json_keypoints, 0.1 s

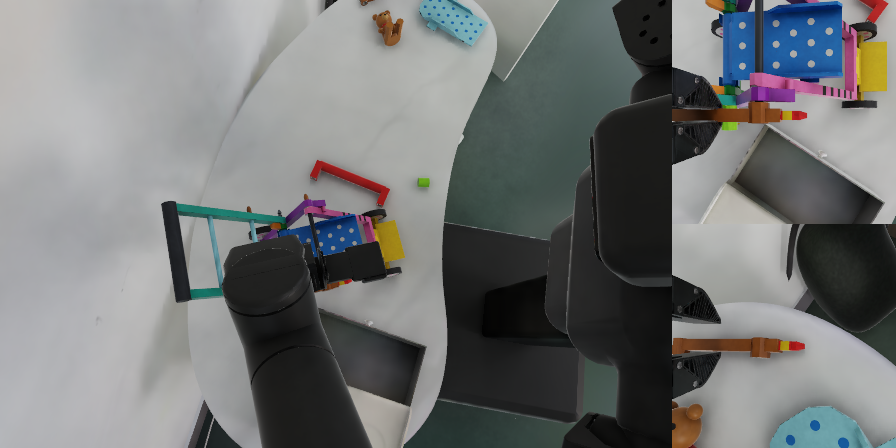R 385 -684 39, 29 2 -96, -51 85 -14, 28. L 404 110 234, 1 0 -100, -43 90 0, 12. Camera 329 160 963, 5 -23 -97, -98 -21 0
{"right": {"points": [350.4, -686.1, 153.8, 397.6, -703.9, 42.3, 373.1, -663.6, 35.7]}, "left": {"points": [403.4, 110.2, 353.7, 397.2, 124.6, 233.7, 410.8, 95.8, 233.8]}}

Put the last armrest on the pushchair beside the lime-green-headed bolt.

{"right": {"points": [351.7, -685.8, 145.6, 398.7, -704.2, 34.1, 373.9, -663.3, 27.3]}, "left": {"points": [403.4, 110.1, 353.8, 399.6, 119.3, 233.8, 408.1, 101.3, 233.8]}}
